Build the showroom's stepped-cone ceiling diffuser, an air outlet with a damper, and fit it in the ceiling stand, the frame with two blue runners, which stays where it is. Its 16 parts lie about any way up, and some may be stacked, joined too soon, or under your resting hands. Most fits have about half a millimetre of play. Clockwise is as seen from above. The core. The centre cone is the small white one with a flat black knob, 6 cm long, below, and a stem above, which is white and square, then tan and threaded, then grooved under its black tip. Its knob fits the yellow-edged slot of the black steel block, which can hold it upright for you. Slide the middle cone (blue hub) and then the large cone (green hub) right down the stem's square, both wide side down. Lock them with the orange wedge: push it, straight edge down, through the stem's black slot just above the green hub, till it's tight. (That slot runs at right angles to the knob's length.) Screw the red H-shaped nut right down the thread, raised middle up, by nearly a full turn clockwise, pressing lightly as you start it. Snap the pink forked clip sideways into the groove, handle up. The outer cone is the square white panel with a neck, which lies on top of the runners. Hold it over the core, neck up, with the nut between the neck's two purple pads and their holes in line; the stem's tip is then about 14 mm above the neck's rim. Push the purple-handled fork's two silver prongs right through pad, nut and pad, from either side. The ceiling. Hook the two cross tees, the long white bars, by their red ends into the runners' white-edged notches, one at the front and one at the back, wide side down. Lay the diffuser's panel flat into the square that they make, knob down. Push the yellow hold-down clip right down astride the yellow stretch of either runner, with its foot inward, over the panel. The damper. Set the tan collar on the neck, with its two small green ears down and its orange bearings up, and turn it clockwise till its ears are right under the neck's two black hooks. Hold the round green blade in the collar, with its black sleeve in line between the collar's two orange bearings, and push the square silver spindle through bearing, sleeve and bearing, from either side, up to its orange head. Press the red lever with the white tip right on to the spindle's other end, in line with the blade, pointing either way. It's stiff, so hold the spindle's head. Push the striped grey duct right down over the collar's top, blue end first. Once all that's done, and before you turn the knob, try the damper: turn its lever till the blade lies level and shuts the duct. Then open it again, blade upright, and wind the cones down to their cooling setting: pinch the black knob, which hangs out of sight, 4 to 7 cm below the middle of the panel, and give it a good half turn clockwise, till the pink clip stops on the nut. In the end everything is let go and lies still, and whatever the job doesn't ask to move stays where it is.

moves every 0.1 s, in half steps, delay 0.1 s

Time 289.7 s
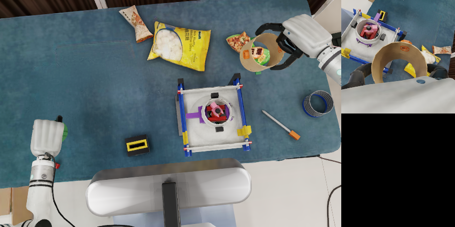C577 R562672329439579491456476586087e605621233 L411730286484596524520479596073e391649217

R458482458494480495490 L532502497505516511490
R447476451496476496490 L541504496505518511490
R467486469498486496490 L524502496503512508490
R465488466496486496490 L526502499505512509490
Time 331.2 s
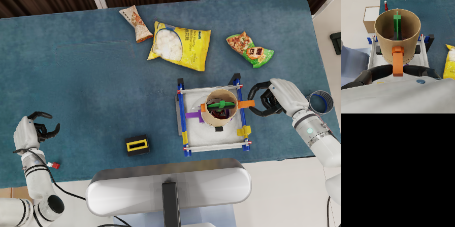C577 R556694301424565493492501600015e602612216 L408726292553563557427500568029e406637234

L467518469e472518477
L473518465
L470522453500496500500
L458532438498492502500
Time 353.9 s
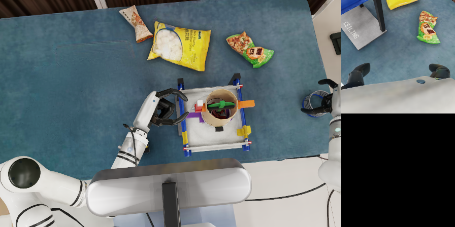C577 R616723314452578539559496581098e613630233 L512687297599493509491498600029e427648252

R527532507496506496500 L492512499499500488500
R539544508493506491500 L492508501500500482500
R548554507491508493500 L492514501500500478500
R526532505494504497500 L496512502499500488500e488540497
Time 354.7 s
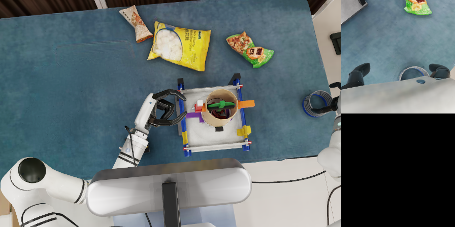C577 R632740317464587534564497577098e614643241 L511688297594466507492498600029e423664251

R520534504492500495500 L496512500
R534548505489500493500 L498508502
R538556504489502493500 L496508502
R522538502492500495500 L496508500
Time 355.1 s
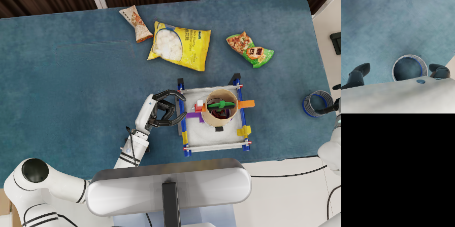C577 R639747318468590529564498576098e614648244 L511688297593465507492498600029e423667251

R516530502492500497500 L496508500
R520528504492500495500 L496508500
R516528504494500497500 L496508502
R510524503496500498500 L496508502
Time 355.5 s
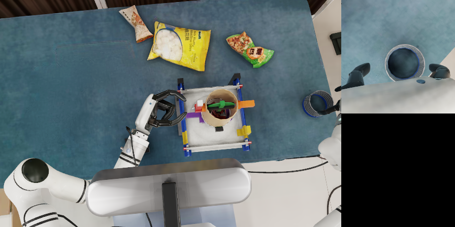C577 R643752319471592526564499576098e614653246 L511688297593465507492498600029e423667251

R510520501496500498500 L496508502
R508518499 L496508500
R506514499496500500500 L496508500
R506514499496500498500 L498506500
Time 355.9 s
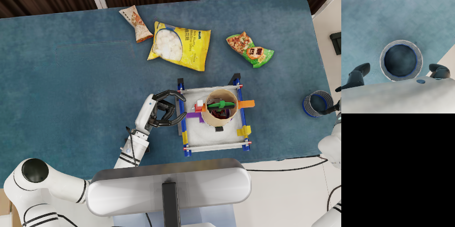C577 R646756319473593524565499576098e613656247 L511688297593465507492498600029e423667251

R506514501496500498500 L498506502
R504512502 L498506502
R502508502 L498506500
R498506500 L498504500
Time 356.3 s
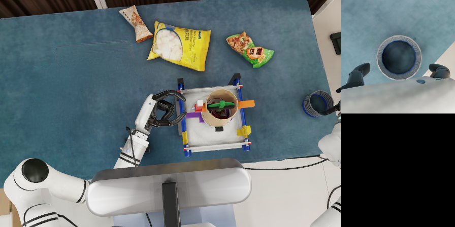C577 R647757319474594523565499576098e613658247 L511688297593465507492498600029e423667251

R498504498 L498504500
R498504498 L498504500
R498504500 L498504500
R496502500 L498504502
R496502500 L498504502
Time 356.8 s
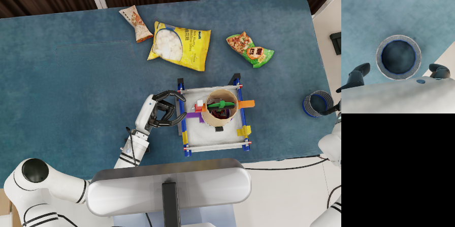C577 R647758319474594523565500576098e613659248 L511688297594465507492499600029e423667251

R496502500
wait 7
R494520503
R489538509
R485546509
R489538509
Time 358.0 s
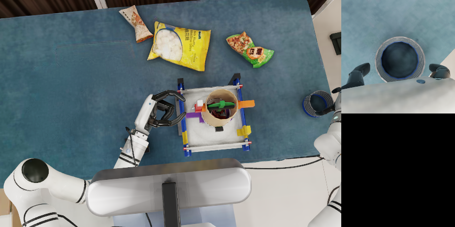C577 R645764321473594522564500576098e612663249 L511689297594466507492499600029e423667251

R493530507
R495522508
R498510504500502500460
R500504502500502500460
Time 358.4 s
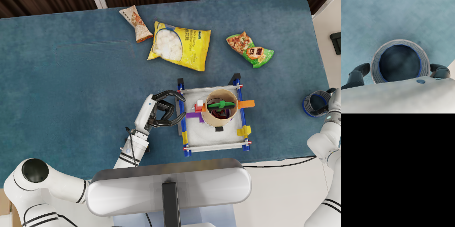C577 R644768322474594522565500576092e611668250 L511689297594466507492499600029e423667251

R500500502500500500460
R502500500500500500460
R500500500500500500460
hold
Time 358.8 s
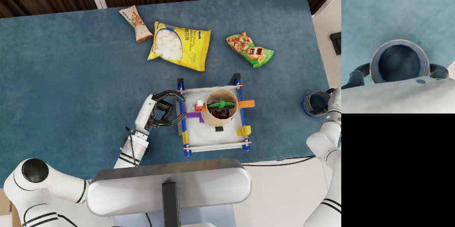C577 R644768322474594522565500576091e611667250 L511689297594466507492499600029e423667251

hold
R496480500
R492460499
R496446502
R498446502
R500468502
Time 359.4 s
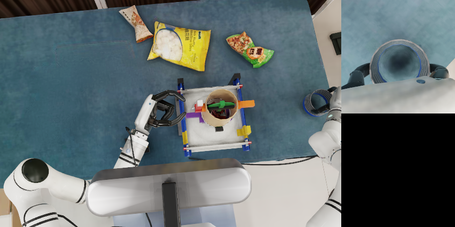C577 R641760321473594521565501576091e611661250 L511689297594466507492499600029e423667251

R502486502
hold
R502498500
R504496502
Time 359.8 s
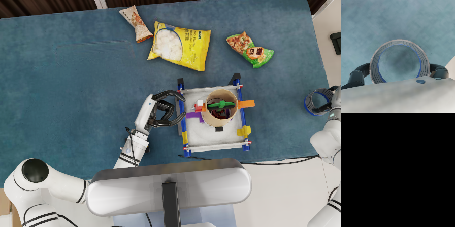C577 R641759321473594522565501576091e611658250 L511689297594466507492499600029e423667251

R504496502
R504496502
R504498502
R504498502
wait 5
R480460494500498500490
R459420490500494500490
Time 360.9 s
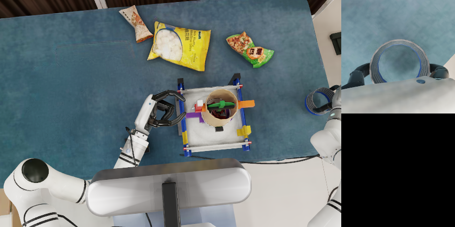C577 R640757320473594521564502577091e610654249 L511689297594466507492499600029e423667251

R454394497502494498490
R456396494502494498490
R455398492502494500490
R455400492502494500490
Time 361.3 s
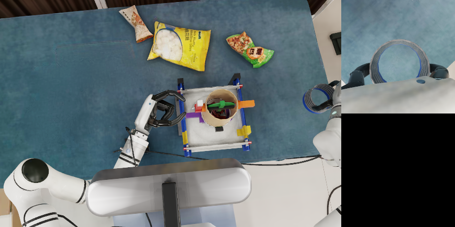C577 R630736319473594520560501580091e607636245 L511689297594466507492499600029e423667251

R448402493502494500490
R445406491502494500490
R439408490502494502490
R433412489504494504490
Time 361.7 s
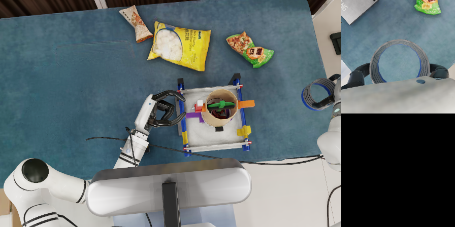C577 R617715316472594519556500583091e602620235 L511689297594466507492499600029e423667251

R427416491503494506490
R423420490503494506490
R414424492505494507490
R413428489505494507490
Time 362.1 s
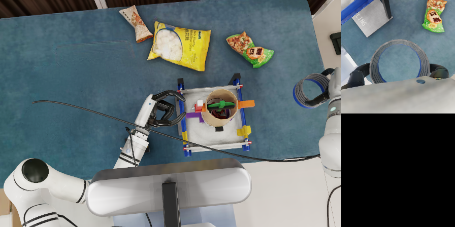C577 R603701314469593518552501586091e598612226 L511689297594466507492499600029e423667251

R415428490505494507490
R415428490505494507490
R413428487505492507490
R413430487503492506490
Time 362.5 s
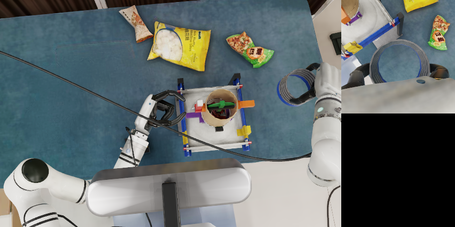C577 R586687312465592519547500588091e597609219 L511689297594466507492499600029e423667251

R415430488503494506490
R415428488505494507490
R415428488505494507490
R415430488503494506490
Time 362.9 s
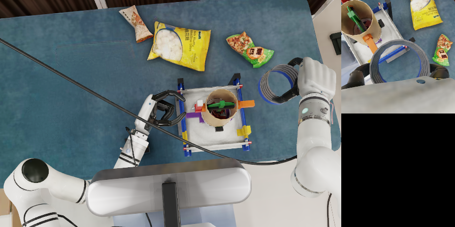C577 R569672309460590520543499590091e596608217 L511689297594466507492499600029e423667251

R423446486502492504490
R431460485502490502490
R439466486500490500490
R436486480499486494490
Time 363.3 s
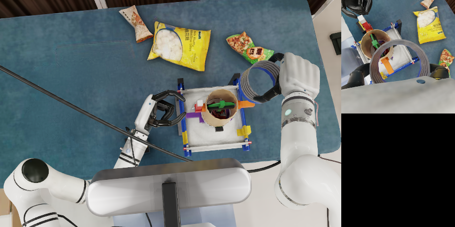C577 R554663306458589517536499593091e593607220 L511689297594466507492499600029e423667251

R434506473497482490490
R438516472495480487490
R452522477497482490490
R464528480497486492490
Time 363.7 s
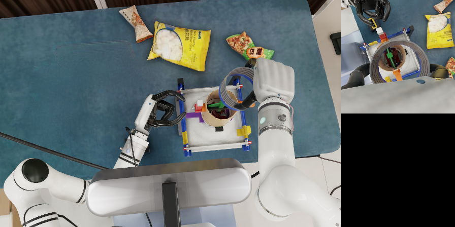C577 R542665301462592510524499597091e590607225 L511689297594466507492499600029e423667251

R471524485497488492490
R475518489499490494490
R485512492500494496490
R492514497
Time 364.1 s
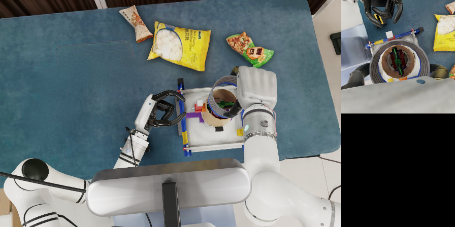C577 R537670299466594506518500598091e587607227 L511689297594466507492499600029e423667251

R498514500
R500516500
R500514500
R500514500
